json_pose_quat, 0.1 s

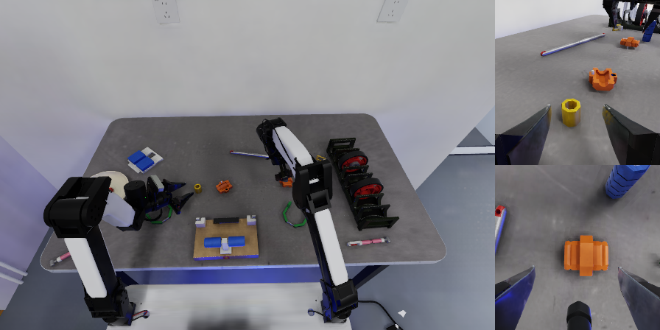R 471 -202 64, 7 -32 -95, -99 -9 -4, 81. L 393 167 61, 59 -76 -27, -79 -62 0, 52. Camera -126 -53 815, 64 -1 -76, -1 -100 0
{"right": {"position": [0.471, -0.202, 0.064], "rotation": [0.096, 0.727, -0.666, 0.133], "gripper": 0.081}, "left": {"position": [0.393, 0.167, 0.061], "rotation": [0.264, 0.715, -0.350, 0.545], "gripper": 0.052}}

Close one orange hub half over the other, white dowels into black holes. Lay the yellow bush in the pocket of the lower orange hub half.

{"right": {"position": [0.466, -0.205, 0.057], "rotation": [0.112, 0.728, -0.664, 0.128]}, "left": {"position": [0.395, 0.168, 0.055], "rotation": [0.248, 0.726, -0.322, 0.555]}}
